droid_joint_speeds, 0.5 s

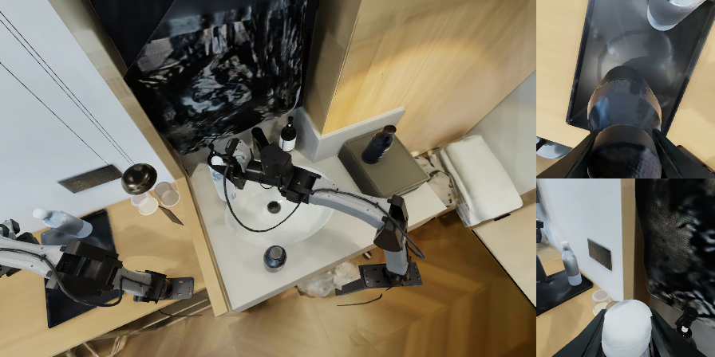R joints 61 118 112 0 -8 -1, 287 164 256, 36 93 -11, 93 -36 1, 31. L joints 77 91 99 -87 4 37, 82 694 134, 11 17 -98, 63 -77 -6, 38. Camera -102 46 889, 46 -3 -89, -6 -100 0

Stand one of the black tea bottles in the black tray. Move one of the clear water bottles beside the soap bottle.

[0.04, 0.31, 0.21, 0.07, 0.07, 0.01, 1.00, 0.22, 0.27, 0.25, -0.06, 0.07, 0.51, 1.00]
